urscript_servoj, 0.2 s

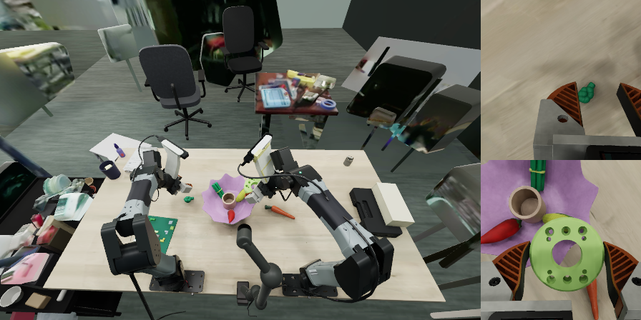R joints 25 78 75 -54 -19 -26, 295 -48 225, 34 52 -78, 84 -55 0, 91. L joints 16 84 67 -47 21 48, 357 276 153, 49 -24 -84, -58 -81 -11, 52. Camera -130 -7 877, 66 3 -75, 3 -100 -1
servoj([0.4323, 1.3532, 1.3158, -0.9381, -0.3283, -0.4547]) # right
rq_move(41) # right
servoj([0.2712, 1.4736, 1.1650, -0.8159, 0.3713, 0.8365]) # left
rq_move(132) # left

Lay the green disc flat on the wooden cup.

servoj([0.5908, 1.2786, 1.2426, -0.8703, -0.2293, -0.3416]) # right
rq_move(53) # right
servoj([0.3181, 1.5381, 1.1598, -0.8238, 0.4713, 1.0701]) # left
rq_move(131) # left
